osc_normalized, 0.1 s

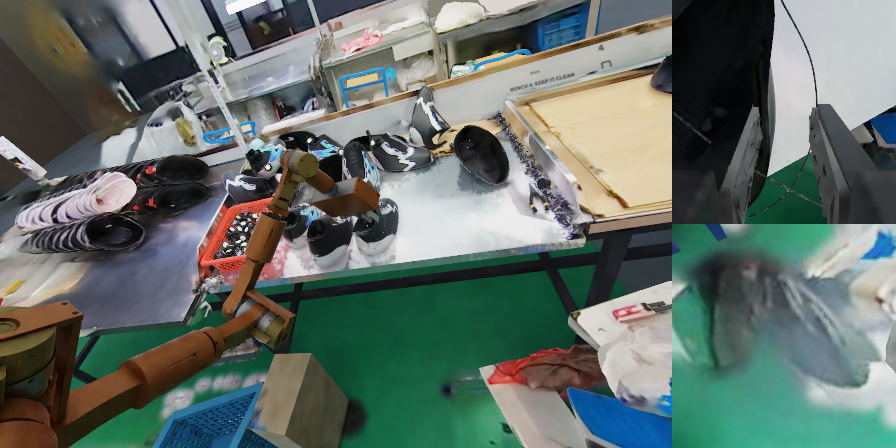R 513 -427 -284, 32 2 -95, 2 -100 -1, 84. L 853 427 121, 35 -29 -89, 0 -95 31, 16. Base. Head 36 46. Camera 329 21 675, 55 56 -62, 48 -82 -32

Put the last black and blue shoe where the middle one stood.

[0.000, 0.000, 0.000, 0.000, 0.000, 0.000, -0.99, 0.001, 0.003, 0.031, 0.000, 0.000, 0.000, -0.35, 0.000, 0.000, 0.000, 0.000, 0.000]
